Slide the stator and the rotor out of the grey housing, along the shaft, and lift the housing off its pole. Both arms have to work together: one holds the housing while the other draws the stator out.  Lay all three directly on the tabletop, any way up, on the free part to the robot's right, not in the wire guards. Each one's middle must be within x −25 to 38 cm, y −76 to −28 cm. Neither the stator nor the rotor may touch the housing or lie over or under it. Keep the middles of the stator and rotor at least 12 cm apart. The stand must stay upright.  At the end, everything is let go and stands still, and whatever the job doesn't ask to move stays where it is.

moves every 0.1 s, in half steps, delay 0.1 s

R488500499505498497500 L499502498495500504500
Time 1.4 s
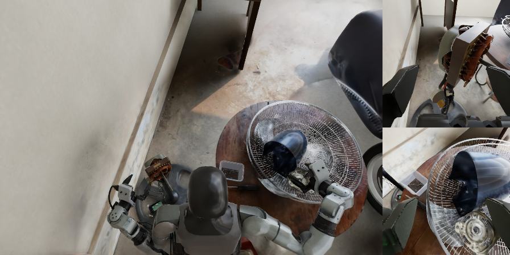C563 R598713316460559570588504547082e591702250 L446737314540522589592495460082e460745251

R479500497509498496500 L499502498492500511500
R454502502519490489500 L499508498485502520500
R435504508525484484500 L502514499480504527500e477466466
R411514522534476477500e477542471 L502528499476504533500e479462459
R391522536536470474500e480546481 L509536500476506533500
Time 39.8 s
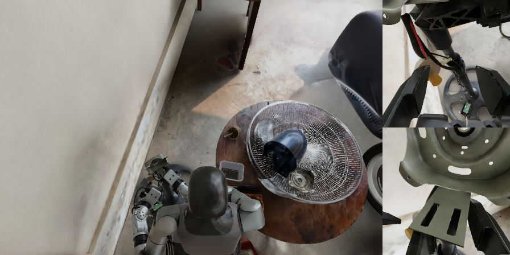C563 R457763334424508565565499576029e533739297 L455775315529549582579536450055e457731237

R484420490512494525490
R482414491512494525490
R482412491512494525490
R497476499502500499490
R506492508497504495490
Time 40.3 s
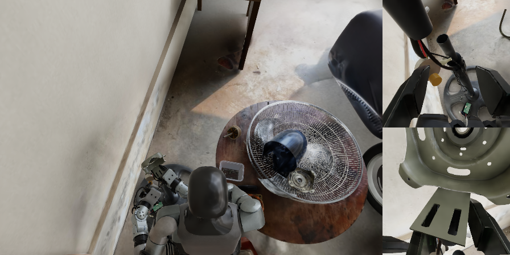C563 R454750332421494561561502579029e534737300 L455775315529549582579536450055e457731237

R507498510496506491490
R510504511495506489490
R510506511496506491490
R507504510495506494490
R504500509
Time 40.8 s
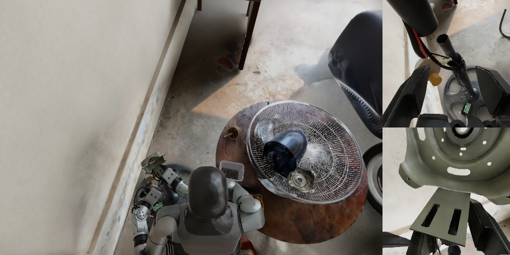C563 R455751332422501562562500578029e536736302 L455775315529549582579536450055e457731237

R504498509
R505496511
R504496509
R504496509
R504494509
R504494509
R504496509
R504496509
R504496509
R504496509
R504496509
R504496509
R504496509
R503498505
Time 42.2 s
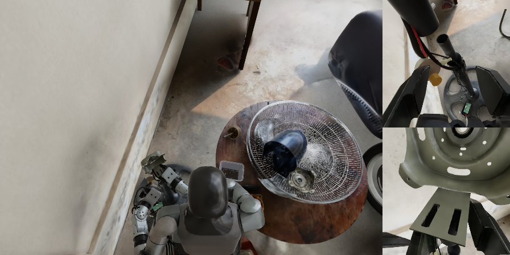C563 R456751333423503563563501577029e536736303 L455775315529549582579536450055e457731237

R502498504
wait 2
R503494501501494502490
R506490499501488502490
R525486497500476504490
R540480492498468505490
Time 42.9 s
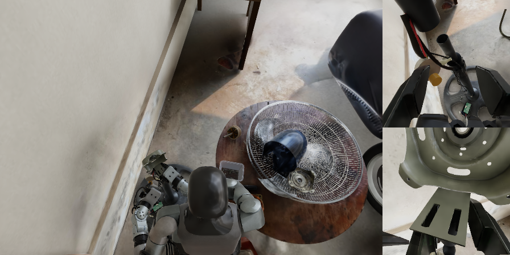C563 R457751334420503560560500580029e540735304 L455775315529549582579536450055e457731237

R566478489496466506490
R579480480495464504490
R590476475494466507490
R595472473494470507490e607474487
R600468468494472505490e607470474
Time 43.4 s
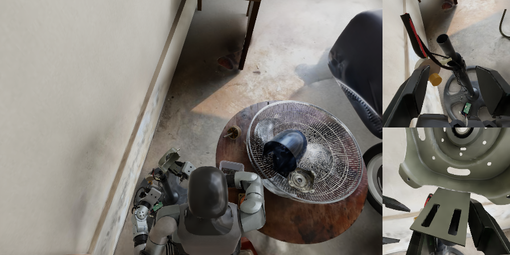C563 R475749333409504541541502591029e560730308 L455775315529549582579536450055e457731237

R603470469495474504490
R608468471496476502490
R613470467495476503490
R618474464495480498490
R617480458493480494490
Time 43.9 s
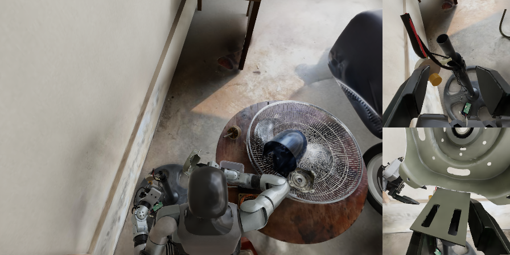C563 R500745326403507523523504597029e581719300 L455775315529549582579536450055e457731237

R620484454493484490490e559432428
R619488453492486488490e547432427
R617488449494488483490
R615486448497488479490
R617494443494490474490
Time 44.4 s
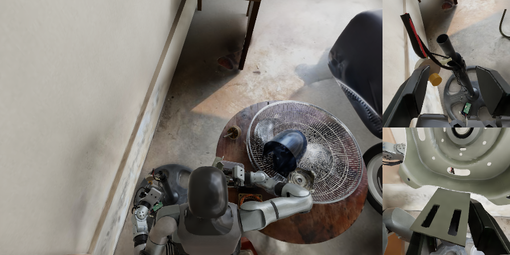C563 R526743315402520510511507599029e592704286 L455775315529549582579536450055e457731237

R617502438493492472490
R621510438495498467490
R623514437495500462490
R625516437496502458490
R626520434494502454490
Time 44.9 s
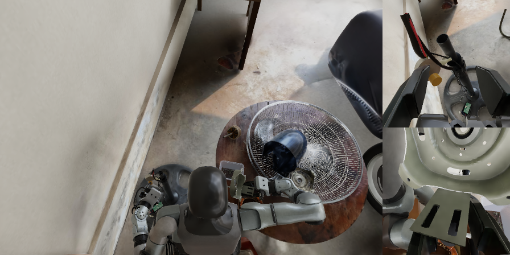C563 R550743301409541502505507600029e592689276 L455775315529549582579536450055e457731237

R625524432495502452490
R624524435494504450490
R623526437496506449490
R622526440495508447490
R622526440492508446490
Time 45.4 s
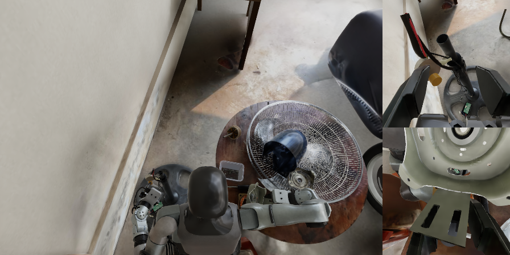C563 R572747289425566501506505600029e590684273 L455775315529549582579536450055e457731237

R623526442492510446490
R622526445492510446490
R621526443490510445490
R623526442490510445490
R627528442491510443490
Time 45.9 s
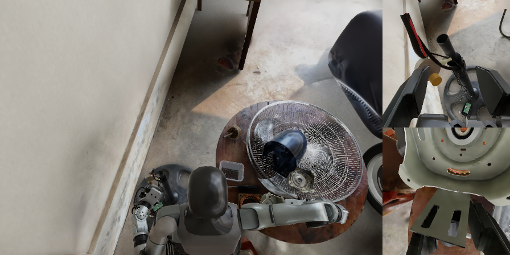C563 R593753282449586504511502599029e591685273 L455775315529549582579536450055e457731237

R630530443490508441490
R634528441490508441490
R632532442491504440490
R632534442491500438490
R616536445489492443490
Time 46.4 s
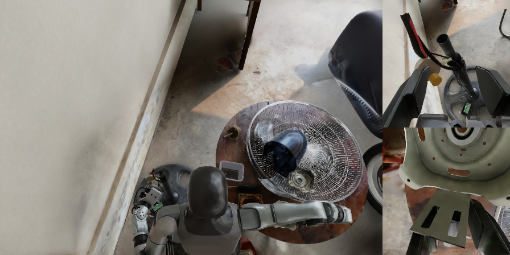C563 R612764277479598506512497599029e593691275 L455775315529549582579536450055e457731237

R599538451489486450490
R573534457490490465490
R555532458490496474490
R546522461489500481490
R551512467491502480490e504522485
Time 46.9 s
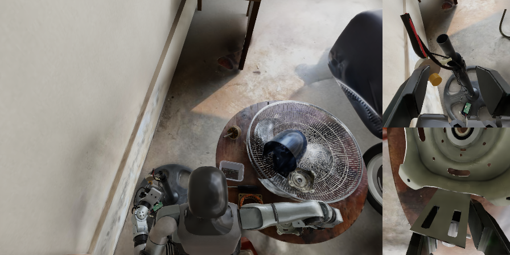C563 R620777274495600504504496600029e594698276 L455775315529549582579536450055e457731237

R550504470493504481490e503516483
R546500480496502482490
R546496489496500482490
R542494482494500483475
R541490474492500484477
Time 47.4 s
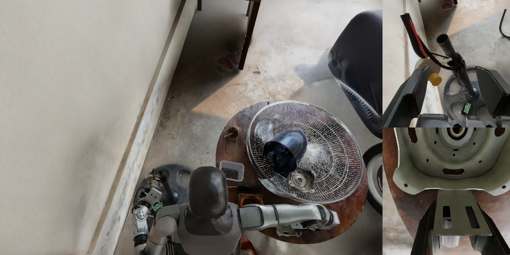C563 R621782273496600504505497600024e595703274 L455775315529549582579536450055e457731237

R541490474492500484477
R541490474492500484477
R541490474492502484490
R538490473492502484490
R538490473492500484490
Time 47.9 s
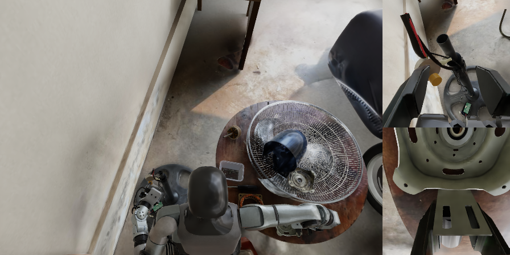C563 R622782273496600503505497600024e595704274 L455775315529549582579536450055e457731237

R538490473492500484490
R538490473492502484490
R538490473492502484490
R538490473492502484490
R538490473492500484490
R538490473492500484490
R538490473492502484490
R500500500500500500490
hold
R504500494
R509498491
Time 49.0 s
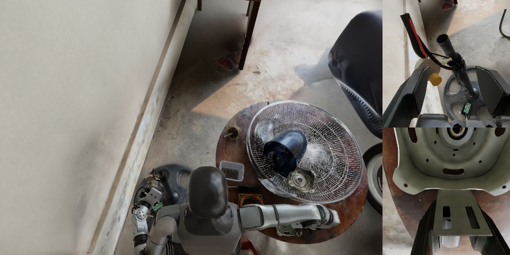C563 R622782273496600503504498600024e595704274 L455775315529549582579536450055e457731237

R510498493
R525494482498504490490
R541490470494504483490
R539490470497504484529
R536492472495504485529
R532488474493502486524
R539482470491502485506
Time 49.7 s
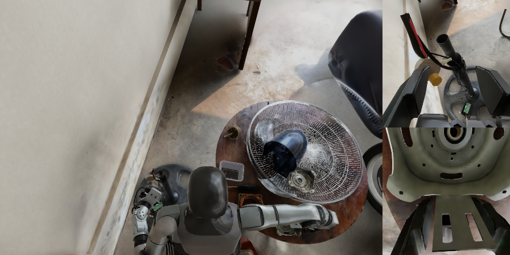C563 R621784274496600505505495600048e595705274 L455775315529549582579536450055e457731237

R536480469491502486500
R539480470491502486500
R540478472492502484500
R544462471492502484500
R544448471491502485500
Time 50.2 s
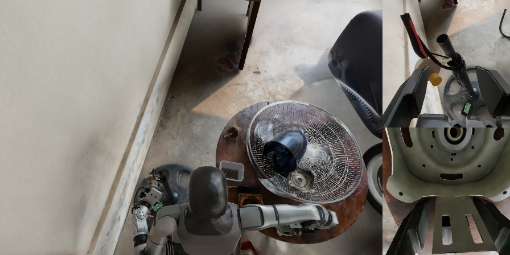C563 R621783274496600505505495600051e595704274 L455775315529549582579536450055e457731237

R544420471491502486500
R541400470491502486500
R536394468490500487500
R528404469490500489500
R525436468490502489500
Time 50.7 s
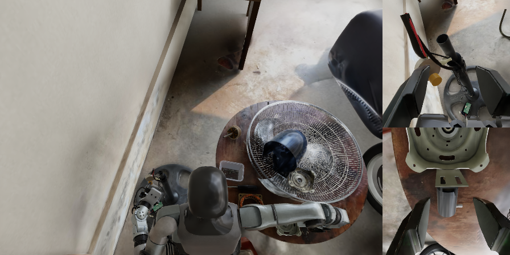C563 R624769274497600506505494600051e594694274 L455775315529549582579536450055e457731237

R528462469490502487500
R528478471490502487500
R533478471491502486500
R535478470491504485500
R535478470491502485500
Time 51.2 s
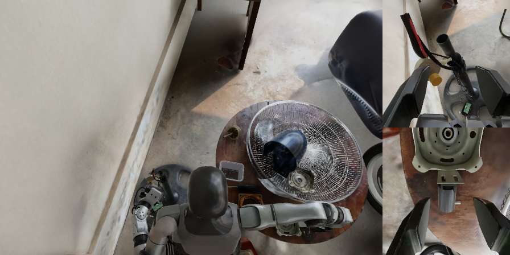C563 R622765274495600506505494600051e593691274 L455775315529549582579536450055e457731237

R536478472491502485500
R536478472491504485500
R536478469491504485500
R537478471491502485500
R536478472491502485500
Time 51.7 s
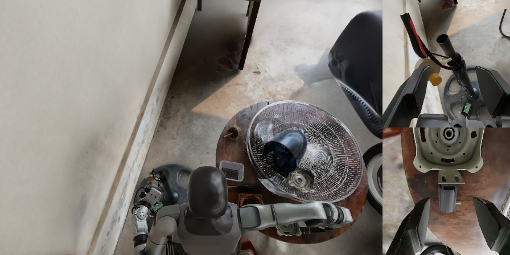C563 R622765273495600505505495600051e593691274 L455775315529549582579536450055e457731237

R536478472491502485500
R536478472491504485500
R500500500500500500500
hold
R507496492
